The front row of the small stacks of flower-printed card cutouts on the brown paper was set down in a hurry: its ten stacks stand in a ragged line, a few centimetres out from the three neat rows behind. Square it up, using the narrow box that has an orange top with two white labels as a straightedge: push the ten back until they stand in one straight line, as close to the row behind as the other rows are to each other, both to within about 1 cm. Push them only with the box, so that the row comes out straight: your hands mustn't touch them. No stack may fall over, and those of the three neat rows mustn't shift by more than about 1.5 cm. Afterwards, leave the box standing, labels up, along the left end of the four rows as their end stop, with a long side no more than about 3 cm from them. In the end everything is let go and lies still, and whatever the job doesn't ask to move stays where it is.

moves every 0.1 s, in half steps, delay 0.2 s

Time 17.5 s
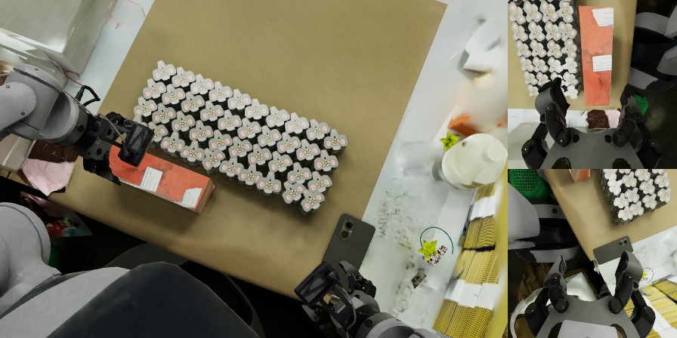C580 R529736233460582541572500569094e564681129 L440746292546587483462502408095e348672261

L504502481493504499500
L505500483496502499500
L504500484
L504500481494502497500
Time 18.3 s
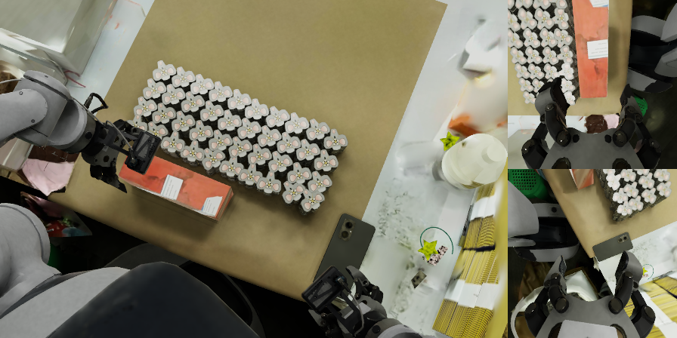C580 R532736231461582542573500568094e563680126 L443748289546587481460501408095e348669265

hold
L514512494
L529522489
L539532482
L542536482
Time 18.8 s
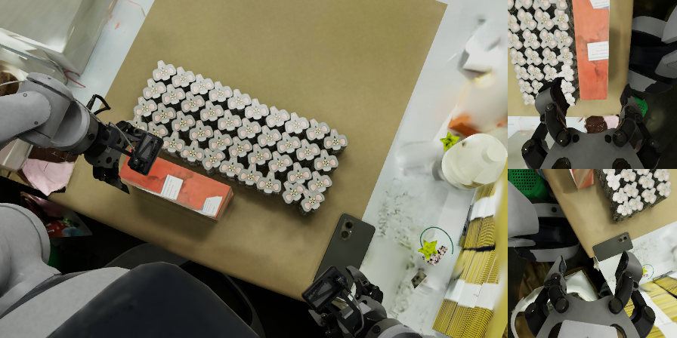C580 R532736231461582542573500568094e563680126 L445750288546587481460501408095e349669268

L542538479
L542538479
L542538479
L542538479e597440622
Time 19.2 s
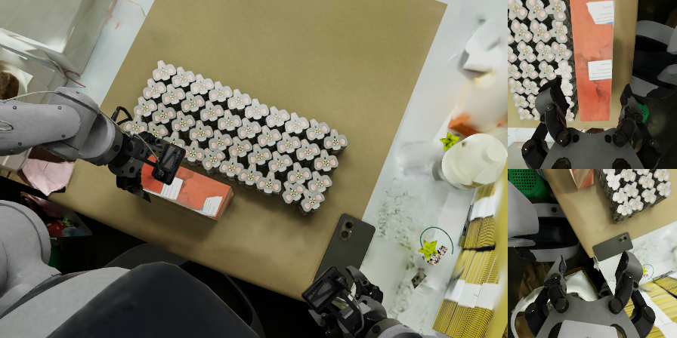C580 R532736231461582542573500568094e563680126 L454757285547586481461501408095e356667282

L531532482e605434610
L518530478499508504500
L503516494499504504460
L499506499500502503460
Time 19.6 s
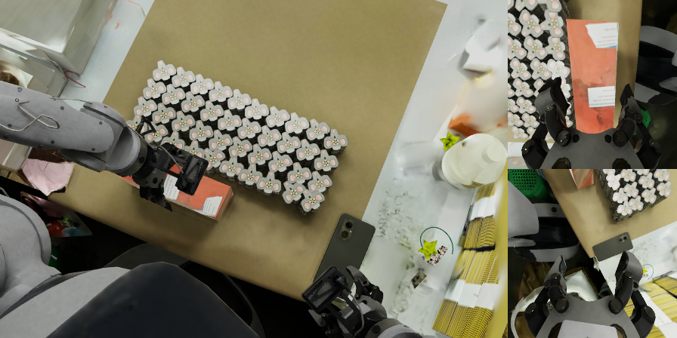C580 R532736231461582542573500568094e563680126 L463763281547586481460501408095e371658301

L497502500500500500460
L497502503500498500460
L497502503500498500460
L499502501501500501460
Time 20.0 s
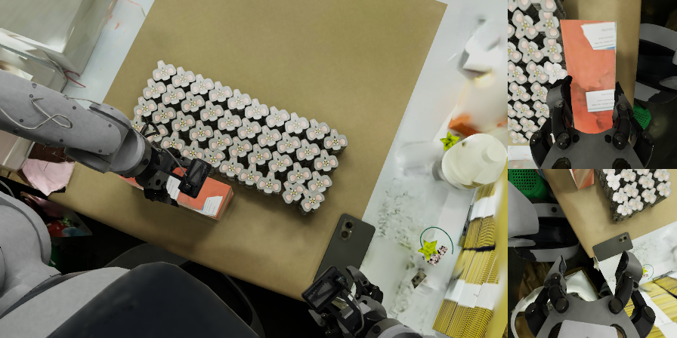C580 R532736231461582542573500568094e563680126 L463764280546586480459500409065e377655306

L499502501501500501460
hold
hold
hold
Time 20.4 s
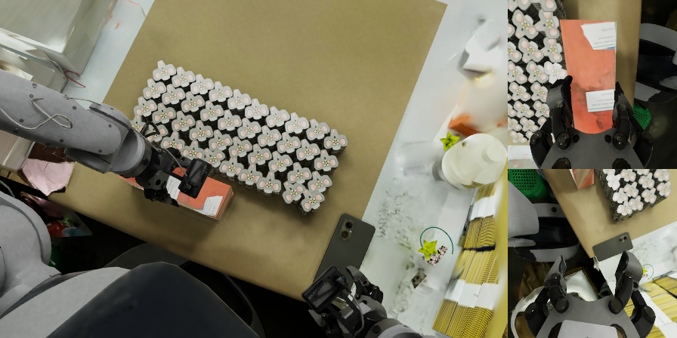C580 R532736231461582542573500568094e563680126 L463764280546586480459500409065e376656305

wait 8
L493478504499498501490
L487454507
L482416516497496494490
L475388529498492490490
L470396552503480491490
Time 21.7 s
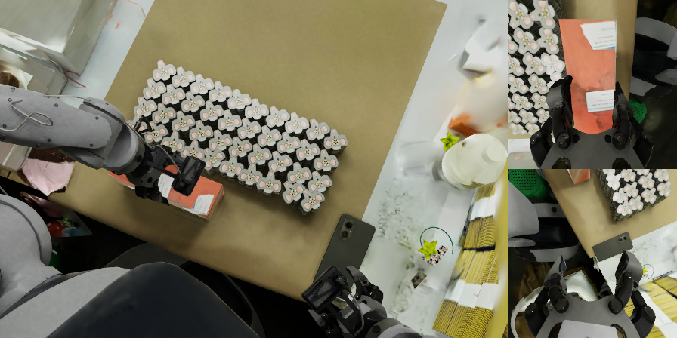C580 R532736231461582542573500568094e563680126 L459762281542588479458498409065e367660298

L463418553504478496490
L465454558503468497490
L472478564503456497490
L468492569501448499490
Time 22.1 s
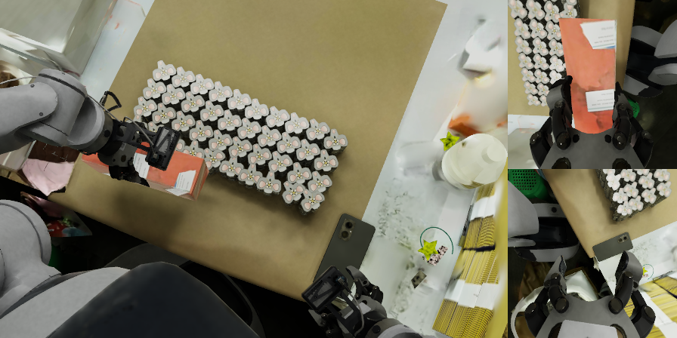C580 R532736231461582542573500568094e563680126 L451743288545587482467497406065e351673270

L468496572501446499490
L467496573501446499490
L467494573500446497490
L467494576503446497490
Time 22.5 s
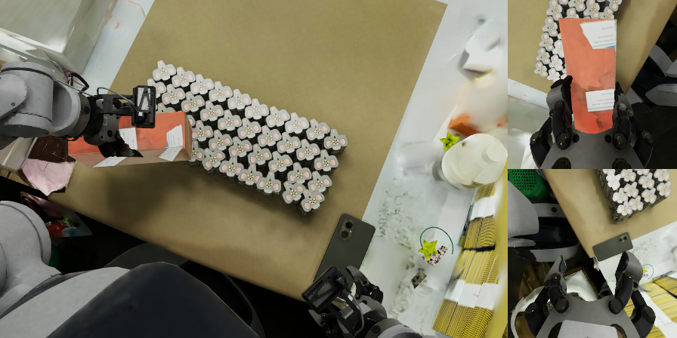C580 R532736231461582542573500568094e563680126 L444741304549587503508498400065e348676259

L468494577503446497490
L470492576503448497490
L470492576501448499490e510532498
L471492574501446499490e513534507
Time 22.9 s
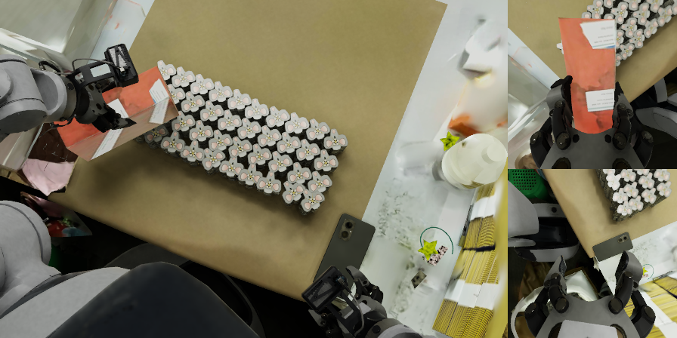C580 R532736231461582542573500568094e563680126 L437742317545587520543498410065e348678254

L473492576503446497490
L474496569504454498490
L478500564504458498490
L493530545503472500490
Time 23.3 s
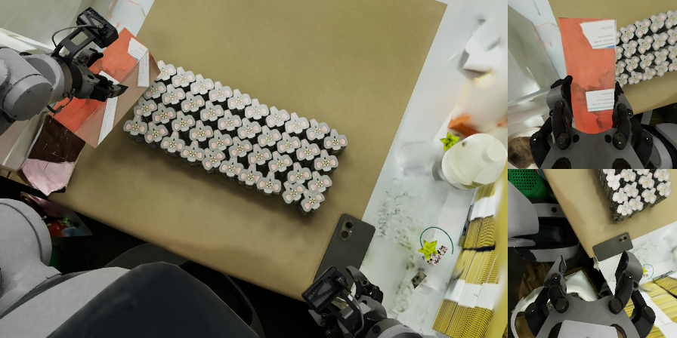C580 R532736231461582542573500568094e563680126 L428742334531587537578498438065e350684256

L505558530503484500490
L512576511501492499490
L517580505
L516560501
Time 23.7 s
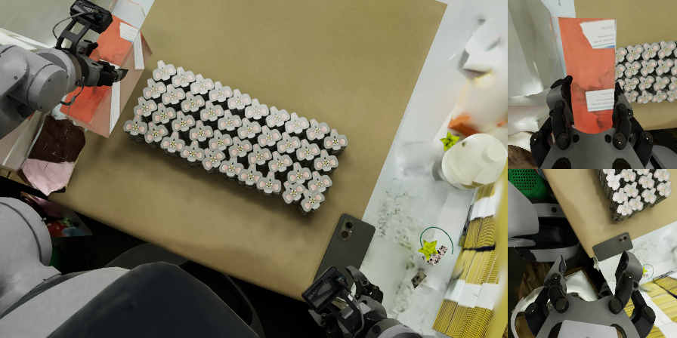C580 R532736231461582542573500568094e563680126 L426751342523587543589499454065e352687261

L511540502
L509522508
L507516507
L507504507
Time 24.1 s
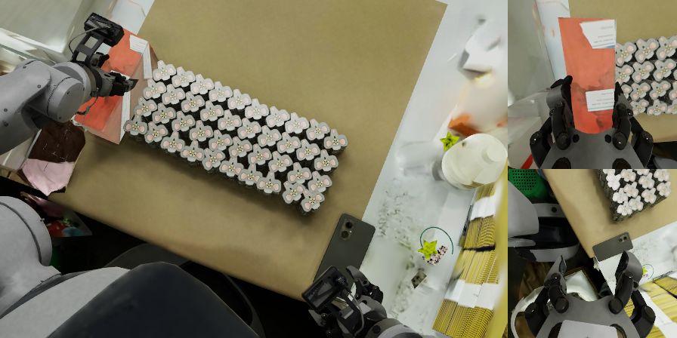C580 R532736231461582542573500568094e563680126 L427763341523587543589499455065e354690263

L503500503
hold
hold
L501500501500500500534
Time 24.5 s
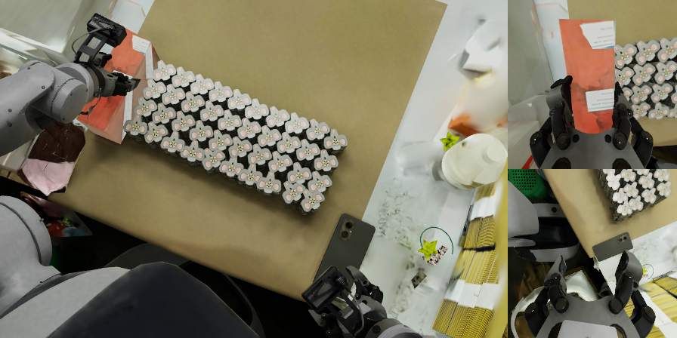C580 R532736231461582542573500568094e563680126 L428764342524587544589499454065e355690264

L501500501500500500534
L500500500500500500528
L500500500500500500509
hold
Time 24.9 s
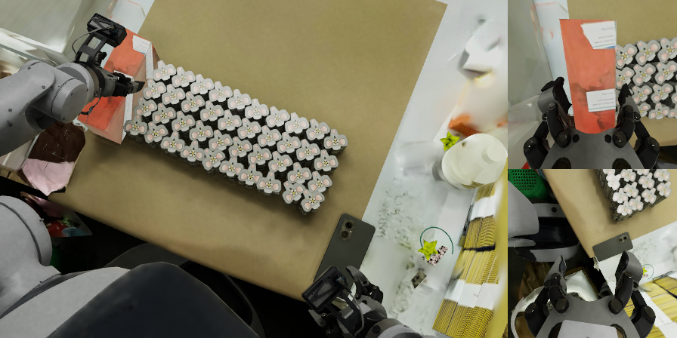C580 R532736231461582542573500568094e563680126 L428764342524587544589499454092e355690264

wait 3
L500474500
L499450499
L500422497
L498408496
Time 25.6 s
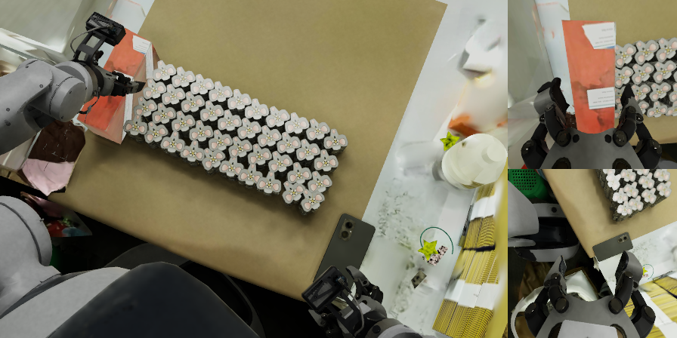C580 R532736231461582542573500568094e563680126 L428761342523587544589499454097e354690264

L500420497
L500442500
L500472497
L500490500
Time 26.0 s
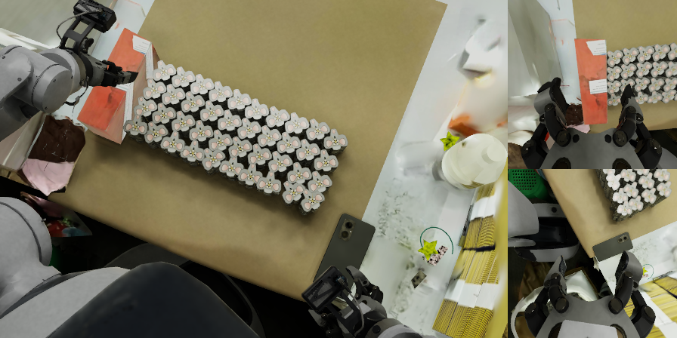C580 R532736231461582542573500568094e563680126 L428747341523587544589499454097e352687262

hold
hold
hold
hold
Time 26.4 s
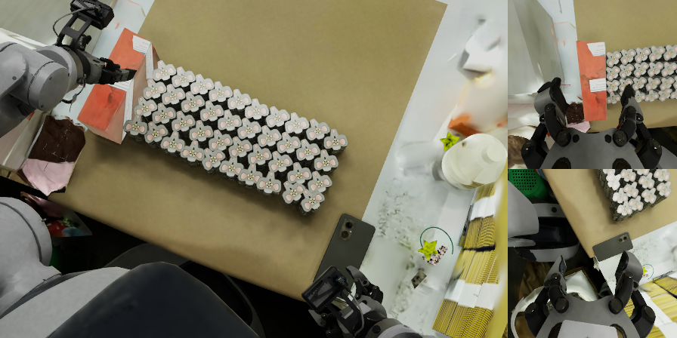C580 R532736231461582542573500568094e563680126 L428743341524586544589499454097e352686262

hold
hold
hold
hold
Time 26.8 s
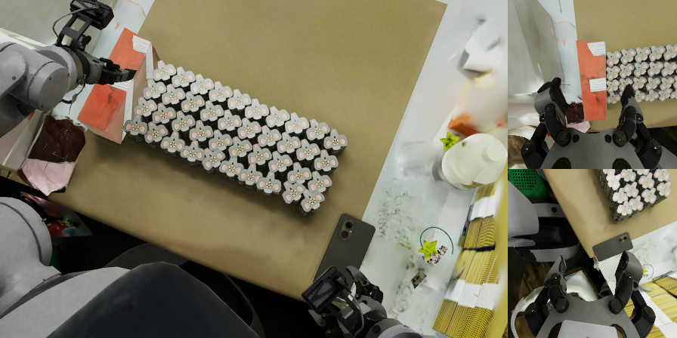C580 R532736231461582542573500568094e563680126 L428743341524587544589499454097e352686262

hold
hold
hold
hold
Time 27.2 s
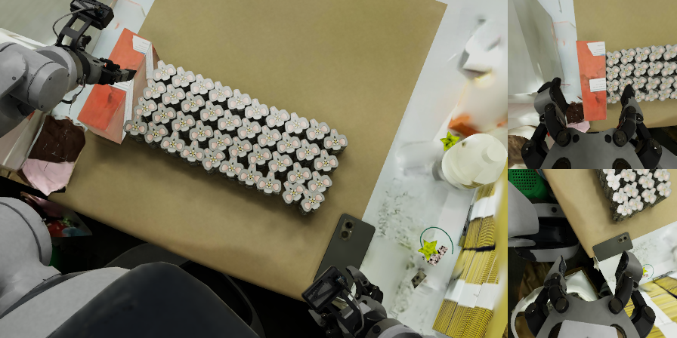C580 R532736231461582542573500568094e563680126 L428743341524587544589499454097e352686262

hold
hold
hold
hold
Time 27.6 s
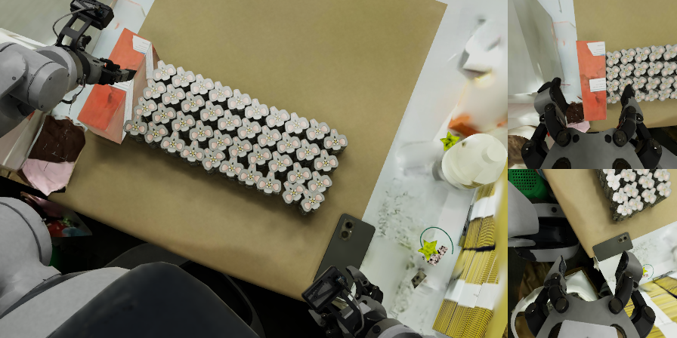C580 R532736231461582542573500568094e563680126 L428743341524587544589499454097e352686262

done
